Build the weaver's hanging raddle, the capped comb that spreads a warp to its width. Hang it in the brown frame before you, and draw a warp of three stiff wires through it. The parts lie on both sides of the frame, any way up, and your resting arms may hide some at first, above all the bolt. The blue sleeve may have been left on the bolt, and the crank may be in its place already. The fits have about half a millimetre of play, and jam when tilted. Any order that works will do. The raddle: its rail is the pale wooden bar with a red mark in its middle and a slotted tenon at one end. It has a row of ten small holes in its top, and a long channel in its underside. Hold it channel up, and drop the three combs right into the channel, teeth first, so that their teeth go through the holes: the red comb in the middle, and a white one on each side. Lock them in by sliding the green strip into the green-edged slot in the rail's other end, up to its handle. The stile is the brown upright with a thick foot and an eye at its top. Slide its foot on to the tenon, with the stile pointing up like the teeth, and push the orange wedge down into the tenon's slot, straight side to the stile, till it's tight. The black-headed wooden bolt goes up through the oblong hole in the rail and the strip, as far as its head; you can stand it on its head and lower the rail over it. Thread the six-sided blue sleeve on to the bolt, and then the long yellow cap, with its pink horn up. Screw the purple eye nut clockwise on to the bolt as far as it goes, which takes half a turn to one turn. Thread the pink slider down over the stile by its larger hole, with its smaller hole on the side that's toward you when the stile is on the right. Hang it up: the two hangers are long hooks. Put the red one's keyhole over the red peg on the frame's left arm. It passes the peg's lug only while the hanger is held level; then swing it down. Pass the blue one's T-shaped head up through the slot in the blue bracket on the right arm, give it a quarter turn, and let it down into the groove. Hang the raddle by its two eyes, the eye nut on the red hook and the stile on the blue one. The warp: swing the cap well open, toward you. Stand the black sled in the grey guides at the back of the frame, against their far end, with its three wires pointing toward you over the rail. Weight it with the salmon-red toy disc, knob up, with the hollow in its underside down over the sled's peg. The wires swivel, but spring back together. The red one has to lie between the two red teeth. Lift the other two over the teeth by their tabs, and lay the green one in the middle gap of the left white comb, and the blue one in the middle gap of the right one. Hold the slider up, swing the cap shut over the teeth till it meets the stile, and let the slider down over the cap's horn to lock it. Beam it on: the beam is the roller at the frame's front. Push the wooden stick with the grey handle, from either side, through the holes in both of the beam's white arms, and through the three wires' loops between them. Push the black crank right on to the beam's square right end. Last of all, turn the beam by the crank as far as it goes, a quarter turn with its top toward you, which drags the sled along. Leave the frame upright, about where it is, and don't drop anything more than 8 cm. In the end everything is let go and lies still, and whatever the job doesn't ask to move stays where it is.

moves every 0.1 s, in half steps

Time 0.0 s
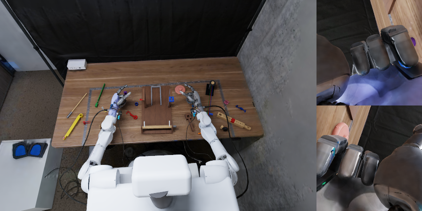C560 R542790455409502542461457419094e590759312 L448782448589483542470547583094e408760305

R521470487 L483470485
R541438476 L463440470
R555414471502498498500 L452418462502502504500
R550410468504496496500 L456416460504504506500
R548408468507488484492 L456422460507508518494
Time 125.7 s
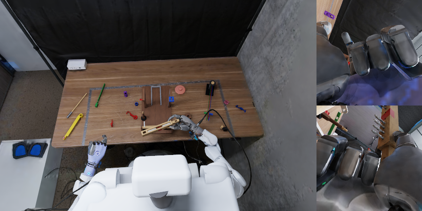C560 R516774381405498468532500405026e594761294 L413782361480550584521418553023e397724230

L512518509502516534500
L510518510502516534500
L509520514502516534500
L509520516502516534500
L507522518502518534500
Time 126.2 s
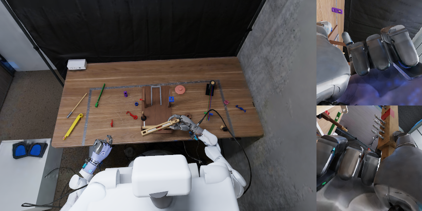C560 R516774381405498468532500405026e594761294 L417787363479542588553429546023e392725236

L505522520500518534500
L501524524500516534500
L503524526500518534500
L501528528500518534500e463490552
L498528532498518534500e463488554
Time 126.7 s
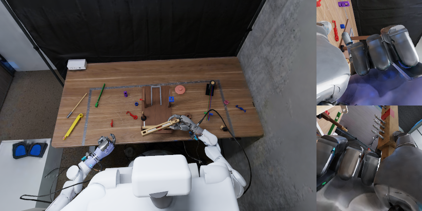C560 R516774381405498468532500405026e594761294 L419795370483535592581452534023e384723247

L500532532496520534500
L498534534496522534500
L494532540498522532500
L492534542498520532500
L492538540497520530500
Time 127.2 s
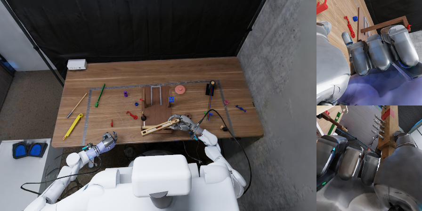C560 R516774381405498468532500405026e594761294 L419803378491533594596478517023e378722260

L492532536495518524500
L493526528495514520500
L495522522497510516500
L495520518497508512500e503520512
L495516514498508510500e508524506
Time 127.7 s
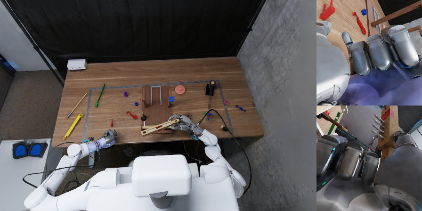C560 R516774381405498468532500405026e594761294 L418809384496535593600494507023e376723269

L495510514500506508500
L495508516500506506500
L498512510498506506500
L495512512498506508500
L496510508498504508500
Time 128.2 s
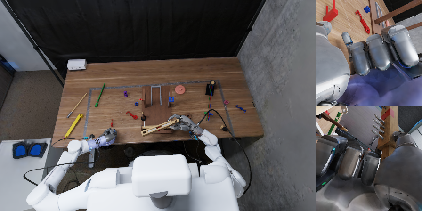C560 R516774381405498468532500405026e594761294 L417811387498536593600499502023e376725272

L498506504e504510500
Le504512494
L500496504
L498494506
L500498504
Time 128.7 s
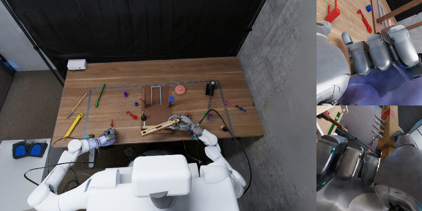C560 R516774381405498468532500405026e594761294 L417812388498537593600501501023e376726272

hold
hold
L499506516
L497512530
L497510524
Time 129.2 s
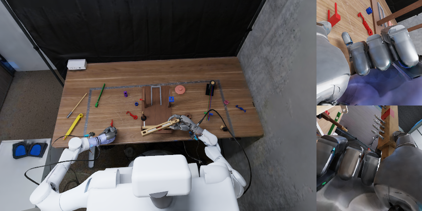C560 R516774381405498468532500405026e594761294 L416813391498536593600501501023e377728274

L497510520
L499510520
L497508522
L497508516
L497508514
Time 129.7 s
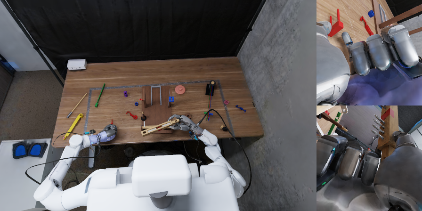C560 R516774381405498468532500405026e594761294 L416814396498536593600501501023e378731278

L497508514
L497506514e497500518
L498504508e495494516
L500506502500500500490
L502510500500500498490
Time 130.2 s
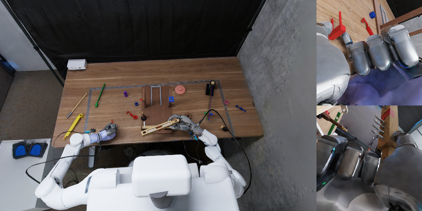C560 R516774381405498468532500405026e594761294 L416815398498537593600501501021e378732280

L500506500
hold
hold
hold
L498500500500500502484
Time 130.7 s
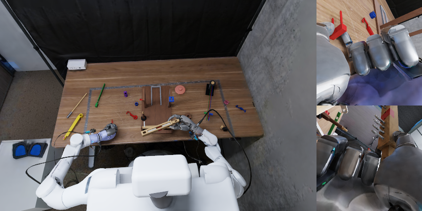C560 R516774381405498468532500405026e594761294 L416816398498536593600500502011e379733281

L500500500500500502484
L500500500500500500495
L500500500500500500495
L500500500500500500495
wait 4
L500484500
L500470500
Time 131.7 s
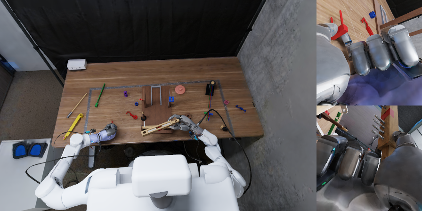C560 R516774381405498468532500405026e594761294 L416816398498537593600500502007e378732280

L498460502
L500460502
L500476502
L500490502
hold
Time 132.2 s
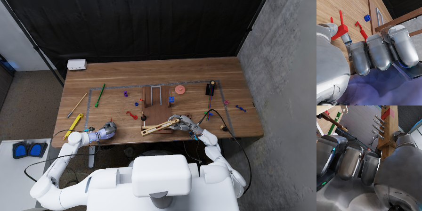C560 R516774381405498468532500405026e594761294 L416809398498536593600500502007e376727280

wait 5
R480498507498514500490 L516484491499498484495
R459498514494530500490 L533466484498498468495
R452502498496536504490 L541458480496496462495
R459506486500536506490 L537458482496494464495
R469518472502536508490 L541454480494492464495
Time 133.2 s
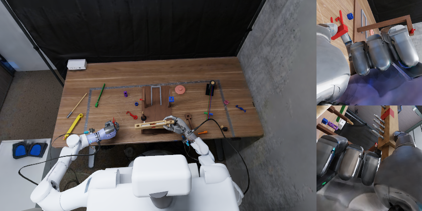C560 R508776383400497492508498400026e588763281 L423801395505539592597475505007e377728276

R478528461506536510490 L543454478492490466495
R486542449505534512490 L543454480490488467495e497484474
R493552446505532514490 L541454482489488469495e497482476
R500540462504520510490 L529470485493494482495
R503522486498508504490 L533468486491492480495
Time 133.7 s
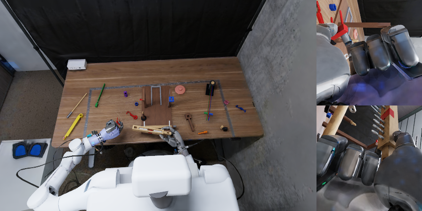C560 R503784371402486517482503402026e569767270 L433790390508545589586451517007e377726270

R508504502 L539456484485484473495
L549448480483484471495
L549446480483484471495
L549446482481482473495
L551448482479482475495
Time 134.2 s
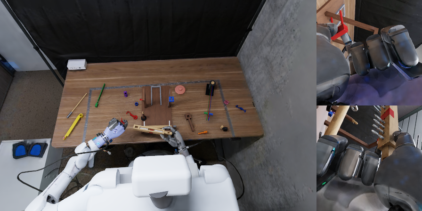C560 R504784371403486519480502402026e569767269 L444778386506559581565436542007e378723260

Re508500506 L551446482479482477495
Re510500506 L551446482479482477495
R496500498 L553446483477484477495
R494500500 L553448483475484479495
R498500500 L553452485475482481495
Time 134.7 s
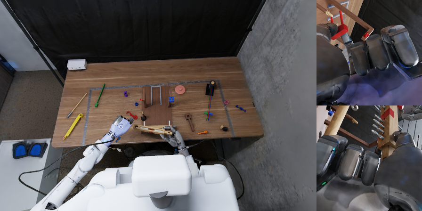C560 R505784372403486520480502402026e570767269 L456767382506575566542438566007e380722254

L555454487475482481495
L557456487475484481495
L557458487473486481495
L557464487471486481495
L557468489473488483495
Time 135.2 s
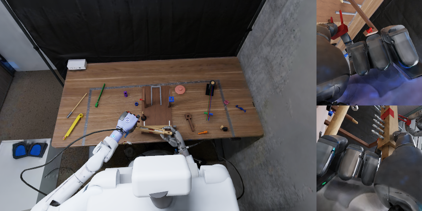C560 R504784372403486519480502402026e570767270 L468759379511589545521454586007e381728260

L559480487471490483495
L559488487469490482495
L561504487467494484495
L561514489469498484495
Re510500506 L542510494481498489495e532558546
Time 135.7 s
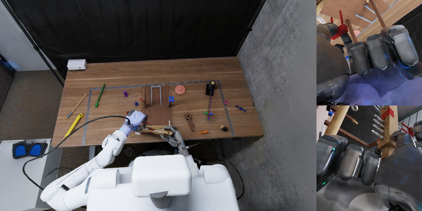C560 R504784371403486519480502402026e570767270 L480759377519596522511476597007e382738278

Re512500507 L528516495486500493495e531546522
L522524495486502495495
R496500500 L518526499488502495495
L514520501492500496495
L512518499492500498495
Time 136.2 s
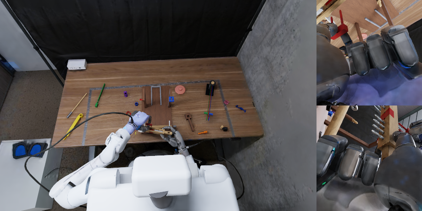C560 R504784371403486519480502402026e571767270 L485764375524597511511486599007e387746282

L510514498494500498495
L510512502494500498495
L508512500494500498495e518520503
L508512500494500498495e518520501
L506510500
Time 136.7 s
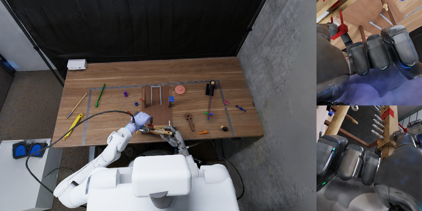C560 R504785372403486519480502402026e571767270 L487767375525597506511491599007e390749283

L502506502
hold
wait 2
L502510502
L502518502
L502524500498500498495
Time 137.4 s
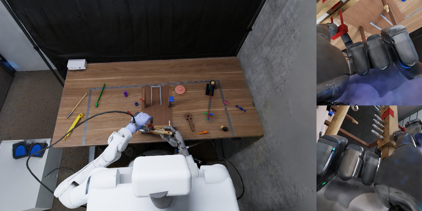C560 R504785372403486519480502402026e571767270 L488769375525597506511491599007e391749282

L500522500
L498518498
L498516500
L498516500498502500495
L498518500
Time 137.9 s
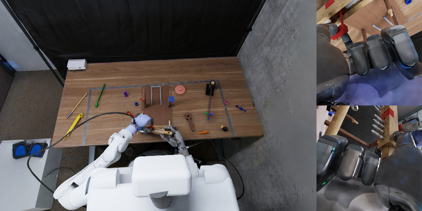C560 R504785372403486519480502402026e571767270 L488773375527596504512492599007e390749280

L496512504e506506492
L498506502e508508494
hold
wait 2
L498502500
L496502500
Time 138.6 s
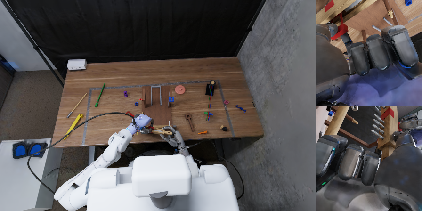C560 R504785372403486519480502402026e571767270 L488774375527596504512492599007e391750279

hold
hold
hold
hold
L500504500
L502508500
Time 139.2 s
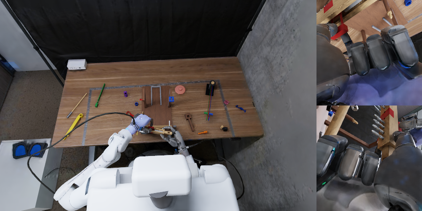C560 R504785372403486519480502402026e571767270 L488775375527596505511492599007e391749278

L502510498
L502512498
L500512498
L500514498
L500510498
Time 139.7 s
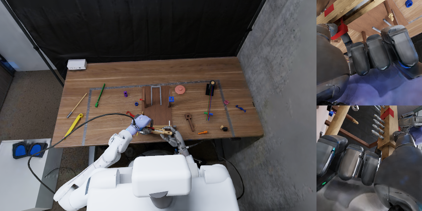C560 R504785372403486519480502402026e571767270 L488777375527596505511492599007e391749278

L500506500
hold
hold
L500500500500500500514
L500500500500500500508
hold
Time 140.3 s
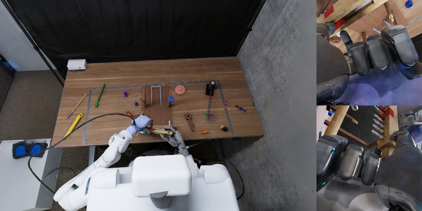C560 R504784372403486519480502402026e571767270 L488777375527596504511492599012e391749277

hold
hold
hold
L498498500500500500510
L494498498500500500510
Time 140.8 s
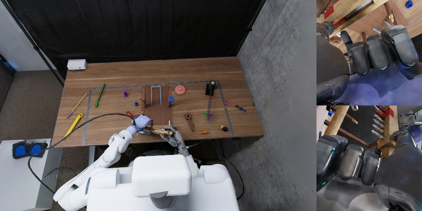C560 R504784372403486519480502402026e571767270 L487778375527596504511493599017e391749277

L494498500500500500505
hold
hold
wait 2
L496478500
L490458500
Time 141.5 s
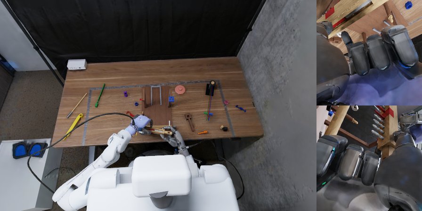C560 R504784372403486519480502402026e571767270 L487775374527596503512494599019e390748277

L469450515506492498500
L451454528510484498500
L438476533510478496500
L436488535512476495500
L438500533510476494500
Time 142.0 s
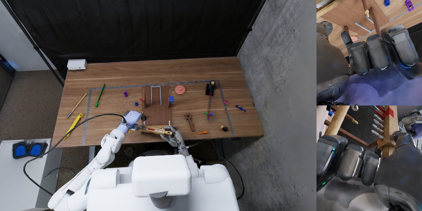C560 R504784372403486519480502402026e571767270 L474768381528595516497484599019e389745270

L436506531508476494500
L432508533506476494500
L430508533504476494500
L430510533504476492505
L430516533502476492505
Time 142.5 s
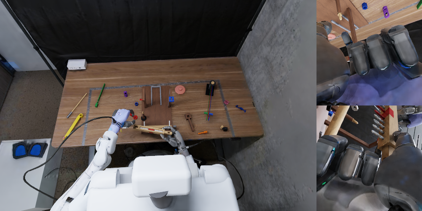C560 R504784372403486519480502402026e571767270 L459769390530592527476479595022e392746261

L428518533502474492500
L455510520502484496500
L457516516500484496500
L445518525500480492500
L432524531498476492500
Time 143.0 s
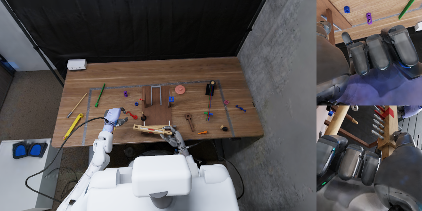C560 R504784372403486519480502402026e571767270 L447772395530590533461480590023e396748258

L457514520498484496500
L459514520500484496500
L449520526500480494500
L437528529498476492500
L461518518498484494500
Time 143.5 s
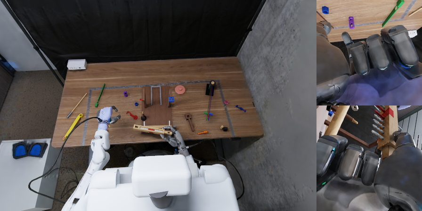C560 R504784372403486519480502402026e571767270 L432777402528588538444483581023e400753260

L463520518498484494505
L453526526498480494505
L440532531496476494500
L465520518498486496500
L467522518498486494500
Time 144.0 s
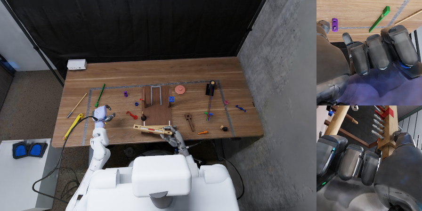C560 R504784372403486519480502402026e571767270 L422781407526588540433486573027e404756264

L453530526498480494500
L442536531496474494500
L469522521498484496500
L471524521498486496500
L457532528498480494500
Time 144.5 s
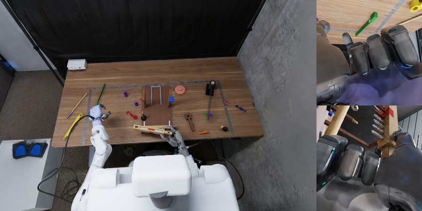C560 R504784372403486519480502402026e571767270 L412787413523587543422490562027e408761270

L446538533496474494500
L448538534496474494500
L452538536498476494500
L450540534498476494500
L450542536498476496500
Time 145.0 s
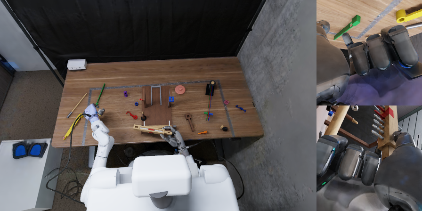C560 R504784372403486519480502402026e571767270 L396797422517587547409496541027e415765283

L452542536498476496500
L458538534498476496500
L475526523498484496500
L481522519500488498500
L479522517500488498500
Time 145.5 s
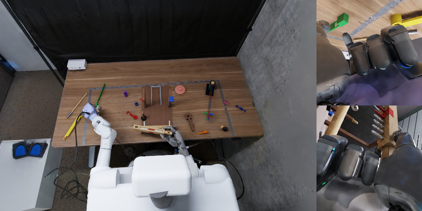C560 R504784372403486519480502402026e571767270 L388803428511587549404498527027e421767294

L481522515500488496500
L481516513500490498500
L485514511500492498500
L488512509500494498500
L490510508500494498500
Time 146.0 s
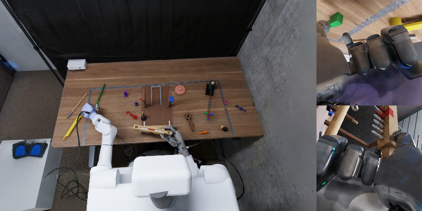C560 R504784372403486519480502402026e571767270 L384807431509586550402499519027e424767299

L492510508500494498500
L492510508500494498500
L492510508
L496506504
hold
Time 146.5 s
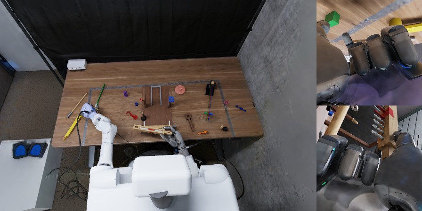C560 R504784372403486519480502402026e571767270 L382809433508586550401500516027e426767303

hold
hold
L506516510
L507528518
L505524512
L502520508
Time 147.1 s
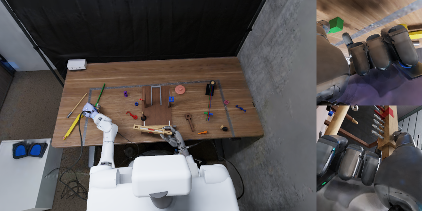C560 R504784372403486519480502402026e571767270 L383813436508586550401500516027e428767305

L502518510
L505520512
L504516510
L502514508
L502514506
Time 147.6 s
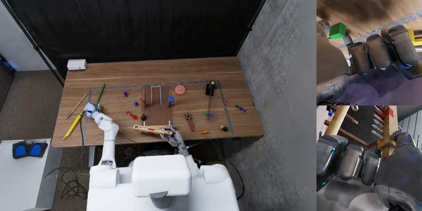C560 R504784372403486519480502402026e571767270 L383817438508586550401500516027e429766307

L504514506498500500500
L504508508498500500490
L502502510500500500490
L504500506
L504502502
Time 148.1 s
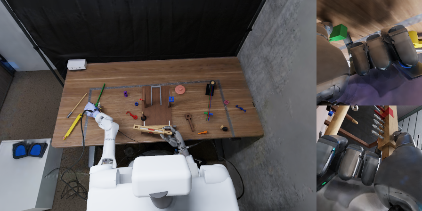C560 R504784372403486519480502402026e571767270 L383818439508586550401500515020e429766309

hold
hold
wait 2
L502500500500500500480
L502500500500500500480
L502500500500500500491
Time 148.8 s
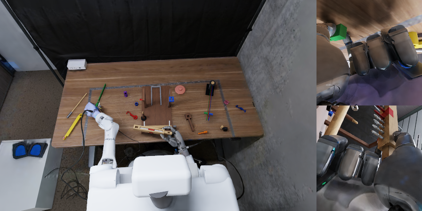C560 R504784372403486519480502402026e571767270 L383818439508586550401500515011e429766309

L502500500500500500491
L502500500500500500491
L500498500
L500498500
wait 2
L500484500
L500470500
L498460502
L496460500
